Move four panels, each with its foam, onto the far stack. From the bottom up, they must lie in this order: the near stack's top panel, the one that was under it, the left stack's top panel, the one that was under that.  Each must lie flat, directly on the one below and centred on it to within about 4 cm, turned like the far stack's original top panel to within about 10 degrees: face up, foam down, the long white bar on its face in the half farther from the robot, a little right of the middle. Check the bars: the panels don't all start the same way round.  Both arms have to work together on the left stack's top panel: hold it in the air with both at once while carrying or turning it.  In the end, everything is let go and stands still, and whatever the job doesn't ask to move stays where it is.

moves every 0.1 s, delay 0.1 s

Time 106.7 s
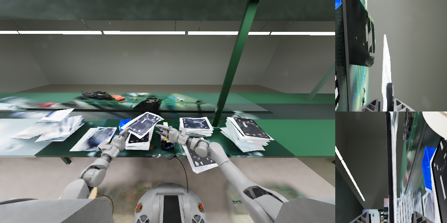C530 R479616392415501552501600500040e566600271 L428617393517500599500400500011e421596226 E500530

L501496499
L500497499
L500497500
L500498500
L500498500
L500498500
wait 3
R495499504
R490498507
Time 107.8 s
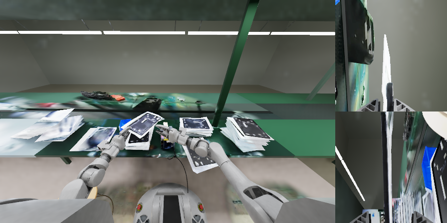C530 R478616393414501552501600500040e565600272 L428616393517500598500400500011e421596226 E500530

R488496509
R493497507
R492499507501501500493
R490500508501501500493
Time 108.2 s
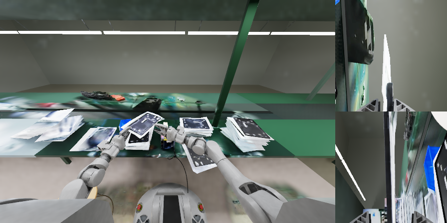C530 R474616395415500552501600501038e563599275 L428616393517500598500400500011e421596226 E500530

R487498509500500501495
R488497510
R488497509
R489498508501501500494
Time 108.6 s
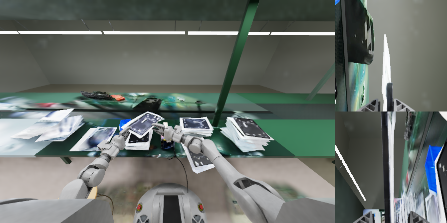C530 R469615398414500552500600500033e560598278 L428616393517500598500400500011e421596226 E500530

R489499508501501500494
R494499505500501500469
R498498503500500500472
R501499501500500500489
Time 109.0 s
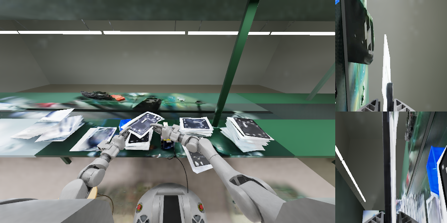C530 R466615400415500552501600501011e558597279 L428616393517500598500400500011e421596226 E500530

R501499501500500500489
R501499501500500500489
R507499499500501500490 L506500499
R512499497 L512501497500502500490
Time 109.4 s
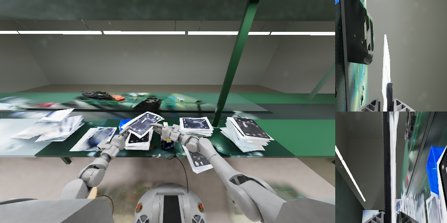C530 R467615400415500552501600501011e559597279 L429615393518500598500400500011e421596226 E500530

R516501495499502501490 L515503496
R516502495499502501490 L515504496
R516501495500502500490 L515504496499502500490
R516500494500502500490 L515504496
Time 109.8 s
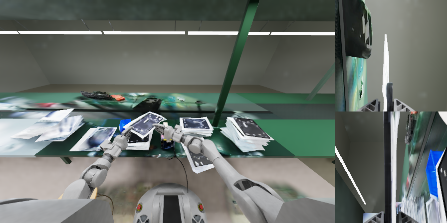C530 R472615398416500554501600501011e561599275 L434615392520499598499400500011e422596225 E500530

R516500494499502500490 L515504496499502500490
R516501495499502501490 L515504496
R516501495500502501490 L515504497499502501490
R516501495500503500490 L515505497
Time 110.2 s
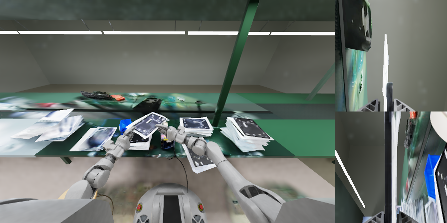C530 R478615396417500556500600501011e564600271 L440615391522499597499400500011e423596224 E500530

R516500494 L515505496499502500490
R512501496 L512505496
R513501496500502501490 L512504497499502500490
R515500495e500503489 L514504497
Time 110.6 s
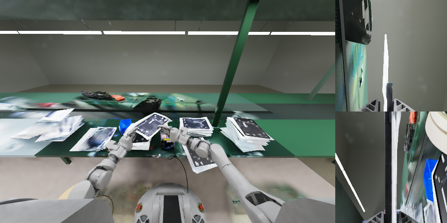C530 R483615394418500558501600501011e566601267 L444615390524499597499400500011e424597224 E500530

R516500495499502501490 L516504496499502501490
R514501495499502500490 L514504496
R515501495 L514505496499501501490
R516501494500502500490 L515505496499502500490
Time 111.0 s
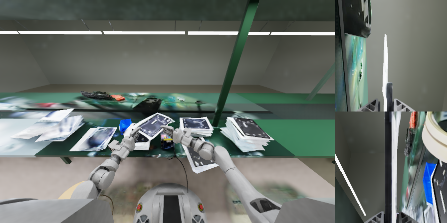C530 R489615393420500560500600501011e567602264 L450615389527499596500400499011e425597223 E500530

R516501494 L515505496
R512500496500502500490 L511504497e507502498
R512500496 L511504497500501500490
R514500495500502501490 L513504497499502500490
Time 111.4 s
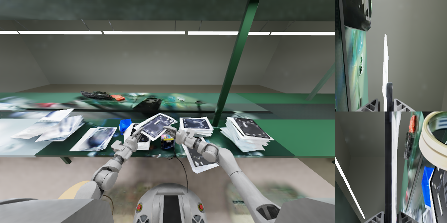C530 R493614391421500561501600501011e569603260 L455615388528499596499400499011e427597223 E500530

R516501494500502501490 L516504496
R516500494499503500490 L516504496499502501490
R516500494 L515504496
R516501494500502500490 L515504496499502501490
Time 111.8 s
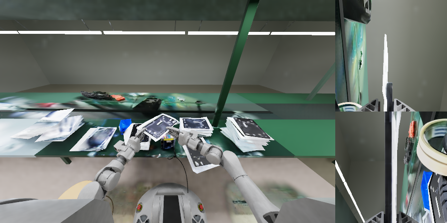C530 R499614389423500563501600501011e571603256 L461615387531499595500400499011e428598222 E500530

R516501494 L515504496
R511501496500502501490 L511505497499501500490
R511501496 L511505497499501500490
R514500495500502500490 L513504497500502500490
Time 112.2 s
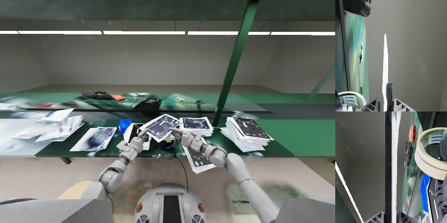C530 R503615388424500565500600501011e573603254 L465615387532500595500400500011e429598222 E500530

R516499494 L516503496
R516500494499502500490 L516504496499502500490
R515501494 L515504496
R515501494500502501490 L515504497499502501490
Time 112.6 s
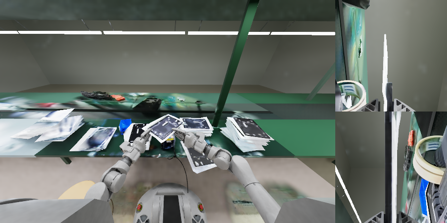C530 R510615386425500566501600501011e575603250 L471615385535499594499400499011e430598222 E500530

R516500494500502501490 L515504497
R511500495 L511504497e507502499
R511500495500502500490 L511503497499501500490
R513499495 L513504497499502500490
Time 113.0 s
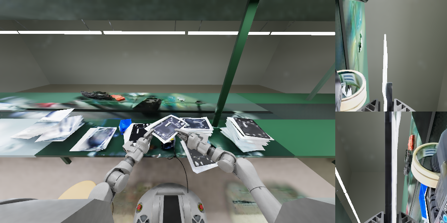C530 R514615384427500568500600501011e576603247 L476615385536499593499400499011e432599222 E500530

R514500495 L514504497
R509500497 L508504497499501501534
R503500498e496501497 L503503498499501501534
R506500503500503500490e493501496 L499504494499500501528
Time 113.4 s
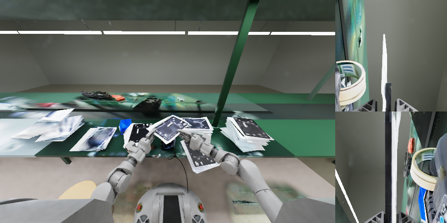C530 R518614383427500569501600501011e577603246 L479614384538499592499400499039e433598221 E500530

R509500507500505500490 L496504490499500500505
R512499510500506501490 L494504487
R511500509500505501490 L495504488
R511500509500505500490 L497505489
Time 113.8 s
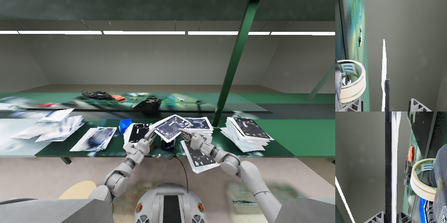C530 R521615386432499573500600501011e575603245 L477614380538499592499400499044e432597218 E500530

R513500510500505500490 L498505491
R514499510500506500490 L497504491
R513500511500506500490 L497503491
R513499510500506500490 L497504491
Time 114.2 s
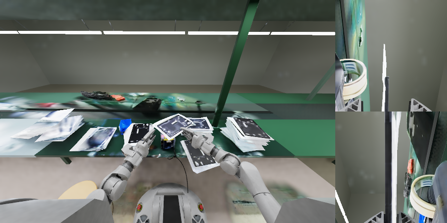C530 R525615390437500578501600501011e573603244 L476614377538499592499400499044e431596216 E500530

R513499510500506500490 L497504491
R513499510500506500490 L497504491
R511500509500505500490 L498504492
R512500509500505500490 L499504495
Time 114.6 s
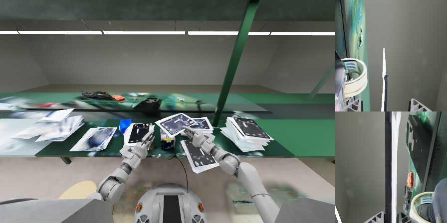C530 R530615394443500582501600501011e571604244 L475614375538499592499400499044e431595213 E500530

R513500510500505500490 L499504497
R514499511500505501490 L499504497
R514499511500506501490 L499504497
R514499512501506500490 L499503497
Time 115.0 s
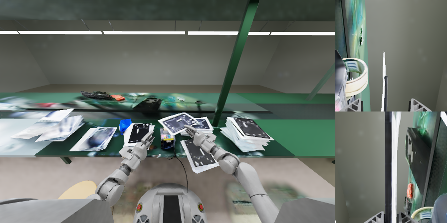C530 R534615398448500586500600500011e569604244 L475614374538499592499400500044e431595212 E500530

R513498511501506500490 L499503497
R514497511500506500490 L500504497e505500497
R512497510500505500490 L500504497e505500497
R512498510501505500490 L500504497
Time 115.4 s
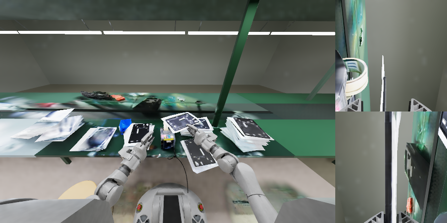C530 R539615401454501589501600500011e567604244 L475614373538499592499400500044e431594212 E500530

R513499511500505500490 L499504497
R513500511500505500490 L499504497
R514499512500506500490 L499504497
R514500512500506500490 L499504497
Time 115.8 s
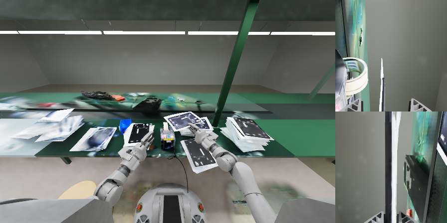C530 R543616405460501592501600499011e565604245 L474614373538499592499400500044e432594211 E500530

R513500511500506500490 L499504497
R513500511500505500490 L500504497
R510500509500504500490 L500504498
R510501509500504500490 L500504498
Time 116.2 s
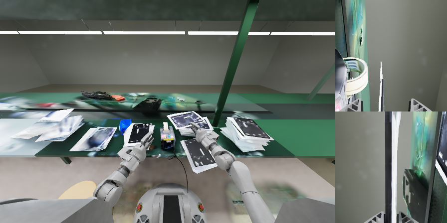C530 R547617409466502594501600499011e562604247 L474614372538499592499400500044e431594210 E500530

R512503510499505500490 L499504497
R513504511499506500490 L499504497
R512503511499506500490 L499503497
R511503510499505500490 L499502497
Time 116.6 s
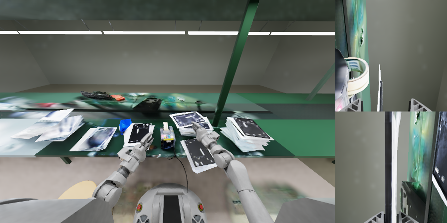C530 R552619413473503596502600497011e560604249 L474615371538499592499400500044e431594210 E500530

R510503510500505500490 L499502497
R511503510500505500490e489499508 L500502498
R508501508500504500490 L500502498
R509501509499504500490 L499502498
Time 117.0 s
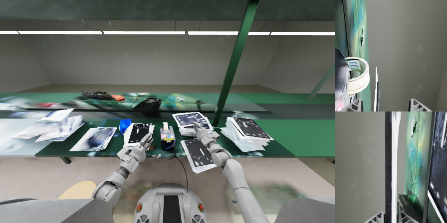C530 R556620416479504598502600496011e557604251 L474614371538500592499400500044e431593209 E500530

R510505509498505500490 L499502498
R512505510499505500490 L499502498
R511505510499505500490 L500501497
R511504510499505500490 L499501497
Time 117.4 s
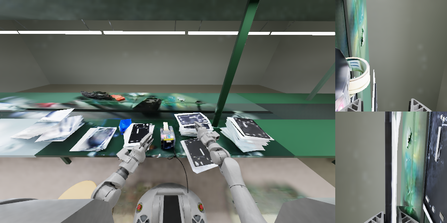C530 R560623420485507599502600494011e555603253 L473615370538500592499400500044e431593209 E500530

R510504510499505500490 L499501498
R510505510499505500490 L499502498
R508504509499504500490 L500501498
R507505508499503500490 L499502498
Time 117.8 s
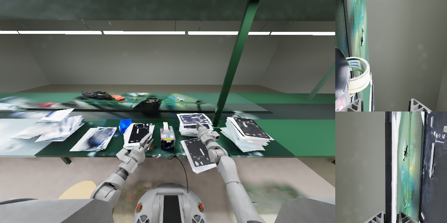C530 R564625423492509599502600492011e553603256 L473615370538500592499400500044e431593208 E500530

R508507508499504500490 L499501498
R509507508499504500490 L499501497
R508505508499504500490 L500501497
R507505508500503500490 L499502498
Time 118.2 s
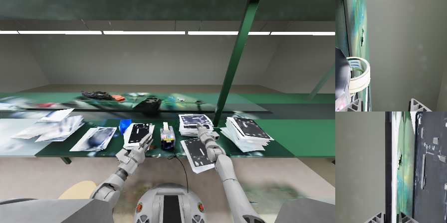C530 R567629426497511599501599489011e551602259 L473615369538500592499400500044e431592208 E500530

R506505507500503500490 L499502498
R506504506499503500490 L499502498
R506502505 L500502498
R503504503 L500501498
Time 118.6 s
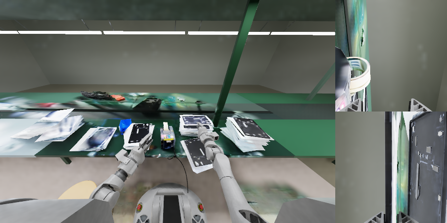C530 R569632428500512599501599488011e551601262 L473615368538500592499400500044e431592207 E500530

R503505502 L499501498
R504504501 L499501498
R504503501 L499501499
R504503501 L500501499
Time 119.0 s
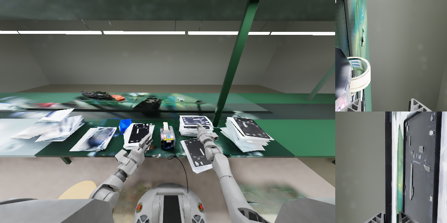C530 R569634428500512599500599488011e551601263 L472615368538500592499400500044e431592207 E500530

R504503501 L500501499
R504503501501502499490 L500501498
R504503501 L500501498
R501503501
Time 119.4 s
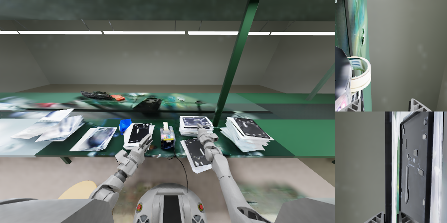C530 R570636429501512599501599488011e551601264 L472615368538500592499400500044e431592207 E500530

R500502501
R500502501 L499501499
R500502501
R501503501 L499500499
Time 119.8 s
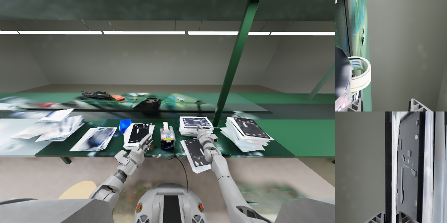C530 R570638429501512599501599488011e551601264 L472615367538500592499400500044e431592207 E500530

R501503501 L500500499
R501502501
R502501501
R502501500
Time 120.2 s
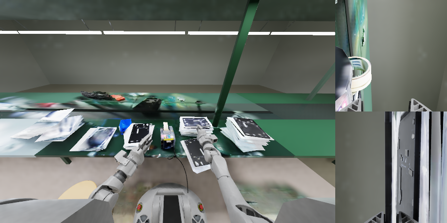C530 R570638429501511599501599489011e551601265 L472615367538500592499400500044e429591207 E500530

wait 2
Le486496502
Le472492505
Le464489507
Le463488510
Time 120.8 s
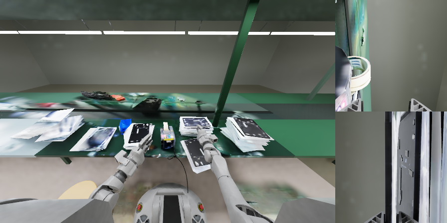C530 R570639429501511599501599489011e551601265 L472615367538500592499400500044e423589208 E500530

Le461486513
L499502499e460485516
L499503499e459483520
L499504498e464484520
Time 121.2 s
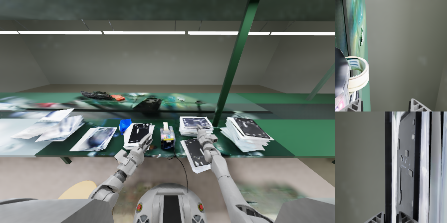C530 R570639429501511599501599489011e551601265 L472614367538499592499400499044e413586212 E500530

L499504499
L499504499
L500503499
hold
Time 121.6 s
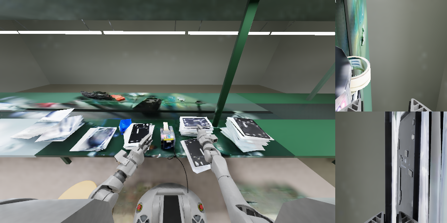C530 R570639429501511599501599489011e551601265 L472615367539500592500400500044e407583214 E500530

hold
hold
hold
hold
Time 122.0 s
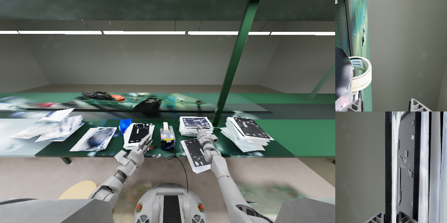C530 R570639429501511599501599489011e551601265 L472615367538500592500400500044e406583215 E500530

hold
hold
R500496500498500501514 L499501500
R500491501496500501513 L499502501500499500500
R498491501497500501518 L498505502500497501500
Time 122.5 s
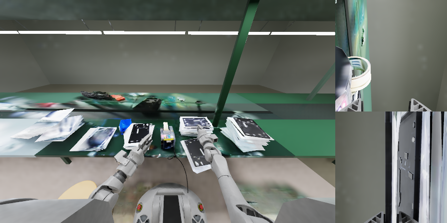C530 R571638429502515599501599485020e551601265 L472615367538500592499400500044e407583215 E500530

R495492501497499502509 L497507504500495501500
R495496494498499502505 L495510506499493500500
R494496489 L495512507499492500500
R494500484 L495510505499493501500
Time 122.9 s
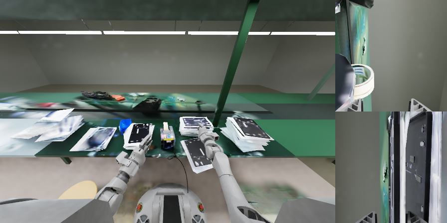C530 R572636428502518598501598482028e550601262 L471618369530500595499400500044e410586215 E500530

R495500484501498501500 L495508504499495501500
R495500484501497501500 L496507503499496500500
R497499484500497501500 L497508503499496500500
R497498487 L498507503499497501500
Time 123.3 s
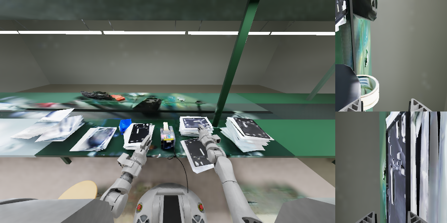C530 R572636422500517598501598483028e551602257 L470620370524501597500400501044e415589215 E500530

R496497487500495501500 L497506503499497501495
R495496486501493501500 L497506503500497500495
R496496485501492500500 L498507502500497500500
R495495484501492500500 L498506502500497501500
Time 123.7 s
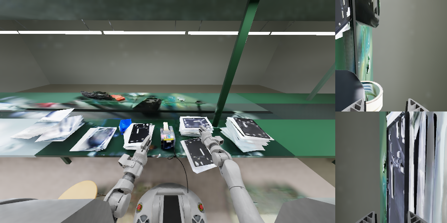C530 R572635417493517598502599483028e555603252 L469622371521501598500400501038e418590215 E500530

R496494484500492500500 L498505503499496501500
R495496488500494501500 L498504502
R489496493501494501500 L498505502
R483496494501494501500 L498505502500498500500
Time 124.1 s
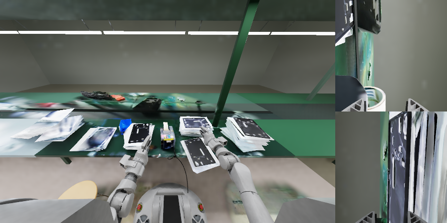C530 R571634412486517598503599483028e560604249 L469623372517502598500400502038e420592215 E500530

R482496494501494501500 L498505502500497500500
R480495494501494501500 L498505502500497500500
R479494494501493501500 L498504502500497501500
R478494494501493501500 L498504502499497501500
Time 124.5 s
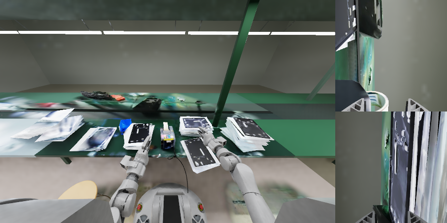C530 R566633410479516596504599484028e562604248 L468625373513502599500400502038e423593216 E500530

R480495494501494501500 L498504502
R479495494502494501500 L498505501500498500500
R479494495502494501500 L499505501
R479496495501494501500 L499505502499498500500
